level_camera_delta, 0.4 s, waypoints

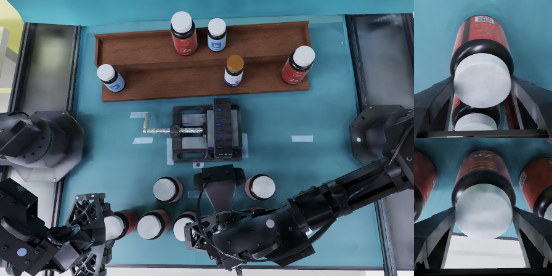R 24 557 -68, 3 100 0, 99 -3 14, 49. L -231 553 -75, 0 100 1, -10 -1 100, 47. Camera 676, -3 97 22, 100 3 0

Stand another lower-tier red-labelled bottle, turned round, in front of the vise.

R500506500500500501486 L499513502501501502488
